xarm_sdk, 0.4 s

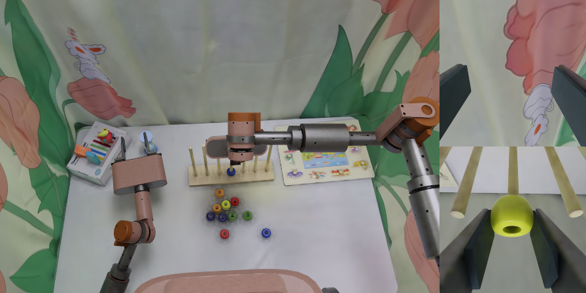R 506 -36 236, 57 2 -82, -3 100 1, 27. L 557 253 175, 98 18 0, -18 98 0, 59. Camera -8 -2 1171, 47 0 -88, -4 -100 -2
right.set_servo_cartesian([506.1, -36.3, 236.0, 179.5, 34.9, -178.7])
right.set_gripper_position(293)
left.set_servo_cartesian([557.0, 252.9, 175.2, 78.6, 89.9, 88.9])
left.set_gripper_position(648)

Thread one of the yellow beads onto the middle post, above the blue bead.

right.set_servo_cartesian([506.3, -36.0, 195.2, 179.3, 34.8, -178.7])
right.set_gripper_position(0)
left.set_servo_cartesian([556.8, 250.6, 173.2, 125.7, 89.8, 136.1])
left.set_gripper_position(651)
